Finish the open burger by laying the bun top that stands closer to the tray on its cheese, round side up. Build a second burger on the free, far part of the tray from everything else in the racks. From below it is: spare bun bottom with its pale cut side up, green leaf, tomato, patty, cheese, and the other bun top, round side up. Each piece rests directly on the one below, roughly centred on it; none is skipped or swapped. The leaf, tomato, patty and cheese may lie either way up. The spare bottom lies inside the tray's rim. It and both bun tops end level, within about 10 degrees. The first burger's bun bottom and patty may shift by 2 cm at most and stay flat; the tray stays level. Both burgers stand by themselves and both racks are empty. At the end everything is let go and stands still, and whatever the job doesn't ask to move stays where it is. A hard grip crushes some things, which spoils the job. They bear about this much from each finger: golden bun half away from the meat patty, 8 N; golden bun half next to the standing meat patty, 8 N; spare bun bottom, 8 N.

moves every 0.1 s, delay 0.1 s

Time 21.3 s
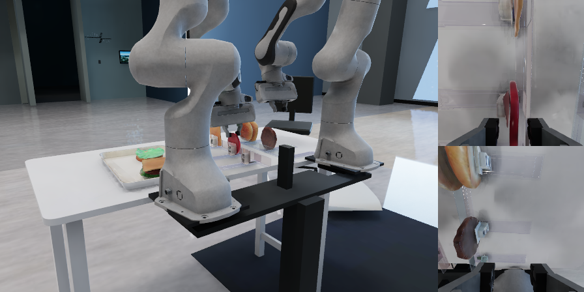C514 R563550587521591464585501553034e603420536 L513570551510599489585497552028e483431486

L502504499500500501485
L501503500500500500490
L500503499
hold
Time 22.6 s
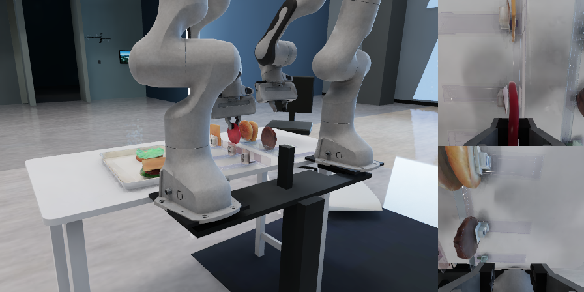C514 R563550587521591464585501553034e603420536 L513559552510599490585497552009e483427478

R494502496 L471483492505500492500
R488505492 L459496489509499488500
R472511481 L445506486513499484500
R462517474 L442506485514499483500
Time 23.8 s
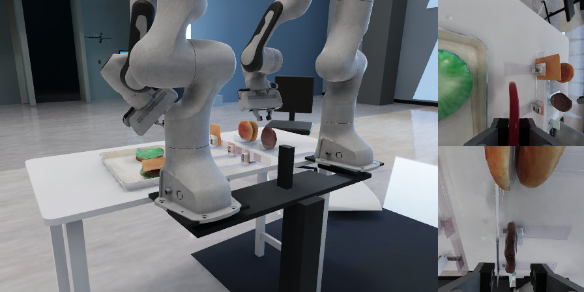C514 R545557574521591465585501553034e593421540 L450555538561572533561431538009e465424467

L462508493507501491500
L473507497505501494500
L489504500503501497500
L492503500
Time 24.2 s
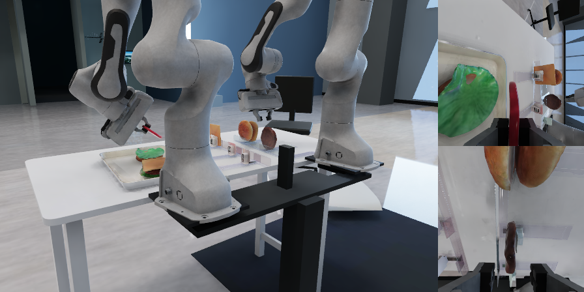C514 R545558574521591464585501553034e593421540 L436559535568562539553421532009e454429473

L496501499
hold
L501497501
L501498501
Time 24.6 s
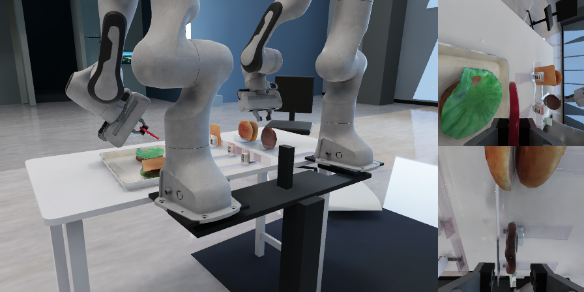C514 R545558574521591464585501553034e593421540 L433560534569561540552420530009e452430474

L501498501
L501498501
hold
hold
hold
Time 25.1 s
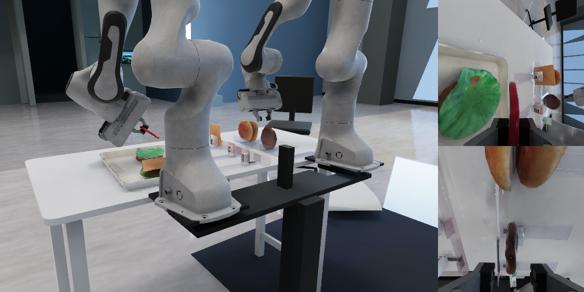C514 R545558574521591464585501553034e593421541 L434560535569560540552420530009e452430474

hold
R501505498 L501505500
R502510496 L501511501
R504520493 L501520502
R505525491 L501525504
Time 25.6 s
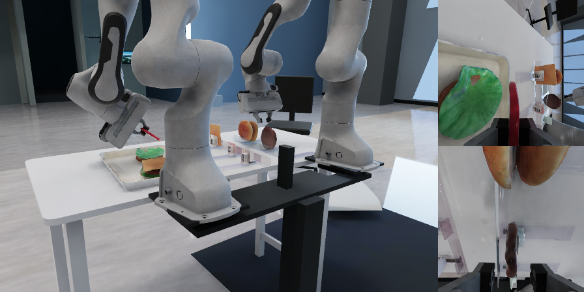C514 R545560573522591464585501553034e591422542 L434562534569560539552420530009e451431475

R504522492 L501521504
R503515494 L500516503
R501507497501500501487 L499509502
R502505497501500501487 L499507501
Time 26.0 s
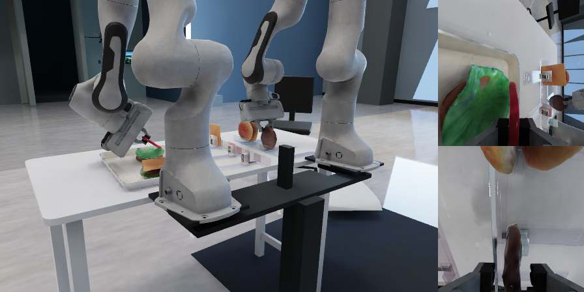C514 R547568570521591464585501553028e586423546 L435569535569560539552420530009e448435480

R501503498501500501491 L499504501500500500523
R501502498500500500495 L499502501500500500523
L499502501501500500540
L499502501500500500530
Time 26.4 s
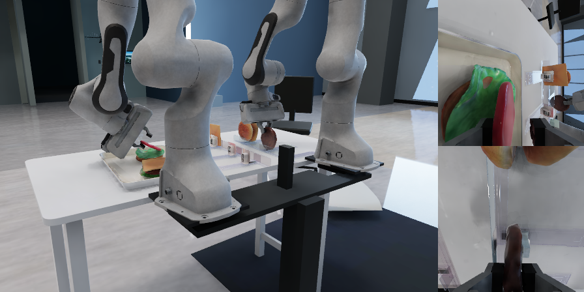C514 R547569570521591465585501552016e585423546 L435570535569560539552420530038e447435481

L496502499500499500520
L493501498
R500500500500500500507 L490500495
L488499493
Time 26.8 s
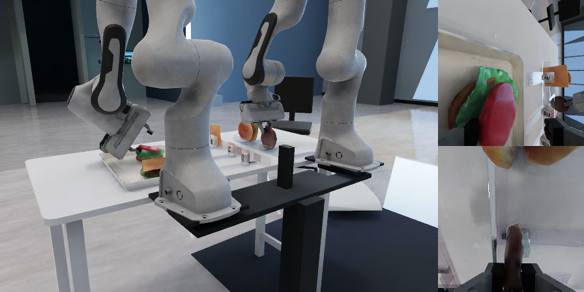C514 R547569570521591465585501552016e585423546 L433571535569560540552420531062e446436481

L487492492
L487486492
L485478491
L483474489499501501500
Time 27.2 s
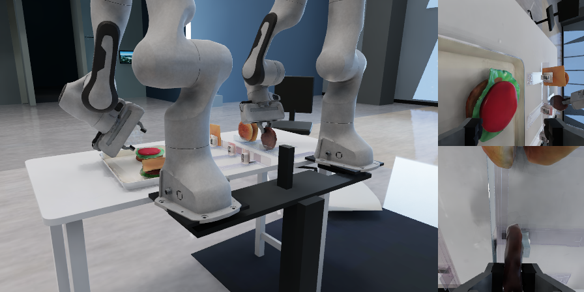C514 R547569570521591465585501552016e585423546 L428568532569560540552420531062e446435479

L474473483497501506500
L466473479494500509500
L460472476493500511500
L459473474493500512500
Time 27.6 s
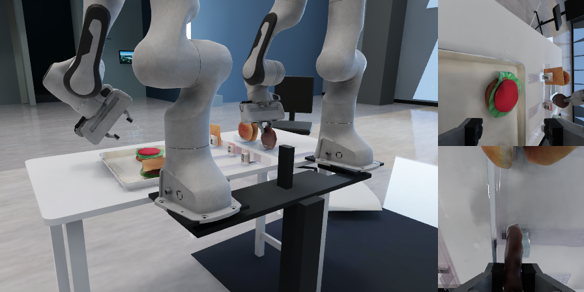C514 R547569570521591465585501552016e585423546 L415556525563569536559427534062e450429470

L467479479494500510500
L478485485495500507500
L489493492497501503500
L491496495498501502500
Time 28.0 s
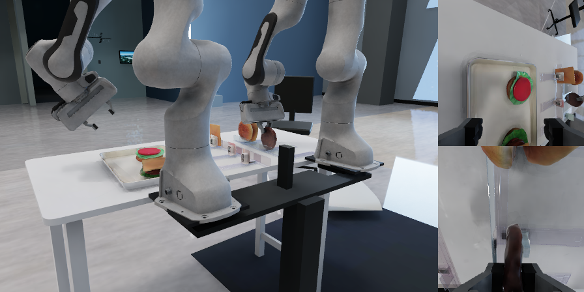C514 R547569570521591465585501552016e585423546 L403548517554579531568438539062e454426463

L497498497
L499499499
hold
hold
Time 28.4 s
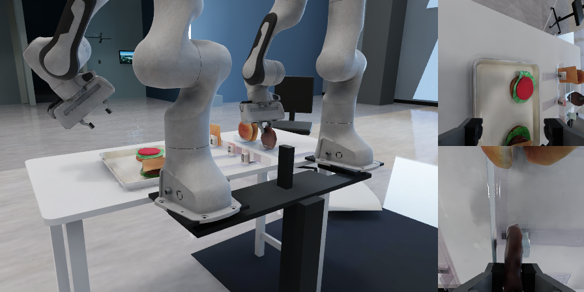C514 R547569570521591465585501552016e587423545 L401547517553579530569439540062e454425463

R500494500
R500487500
R500469500
R501456499
R496454497499500502500
R491461495499500503500
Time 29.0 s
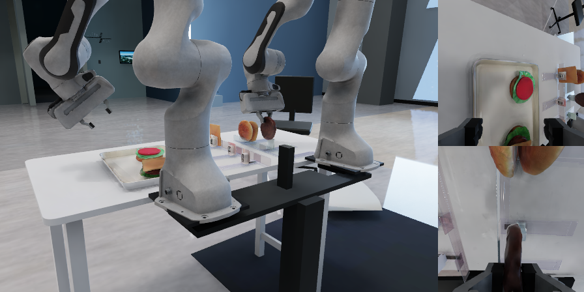C514 R546556570520592465585501552016e595421538 L402547517553579530569439540062e454425463

R471482489497501509500
R455495485496501513500
R442506480495502517500
R439508481495502517500
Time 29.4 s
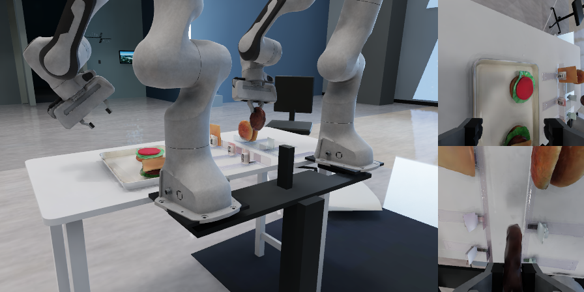C514 R533549566506592462584516551016e599420533 L402547517553579530569439540062e454425463

R436505481495502518500
R437504480496501517500
R437503480496501517500
R437503481496502516500
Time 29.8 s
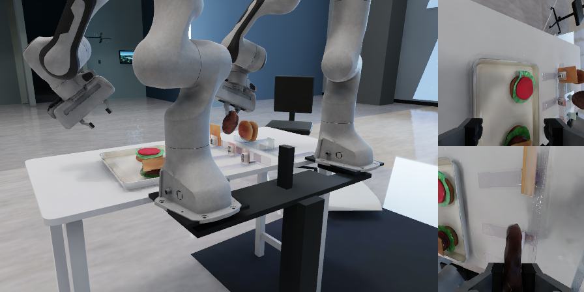C514 R507551558483588457579539548016e587422539 L402547517553579530569439540062e454425463

R436503482496502516500
R436502482496501516500
R437502481496501516500
R437501482496502516500
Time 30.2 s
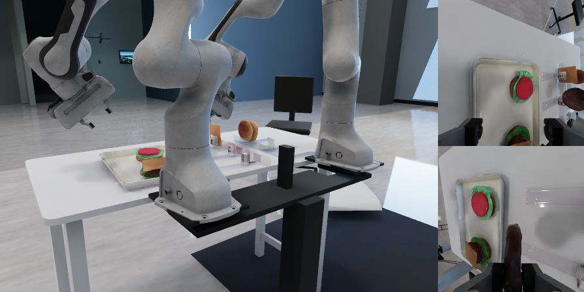C514 R481552550463580452568558544016e572427543 L402547517553579530569439540062e454425463

R437502482496502516500
R436503481496501516500
R439505483497501515500
R443506484497502514500
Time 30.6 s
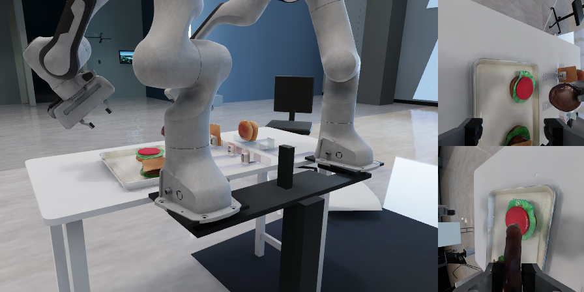C514 R455553543446567449554574539016e558435547 L402547517553579530569439540062e454425463

R457506488498501510500
R469505491499501507500
R483504495499501504500
R489503496
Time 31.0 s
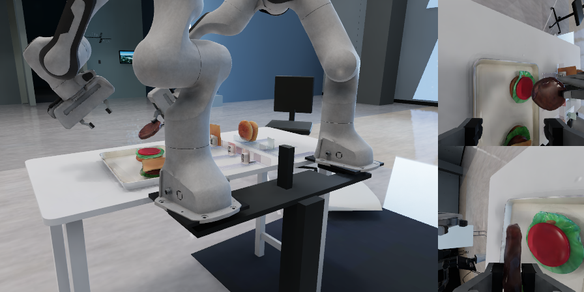C514 R440556538437558448545581536016e548444549 L402547517553579530569439540062e454425463

R496502498
R497499499
R499498499
R499498499
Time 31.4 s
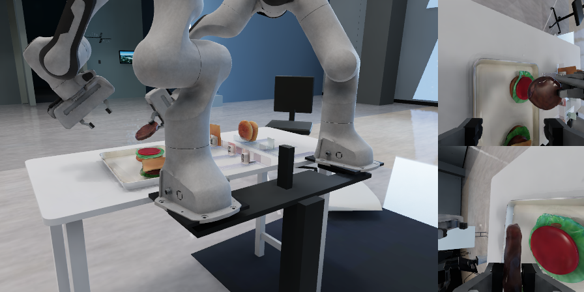C514 R438557538436557448544583535016e547446550 L402547517553579530569439540062e454425463

R499498499
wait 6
R500508500
R500516500
R500524500
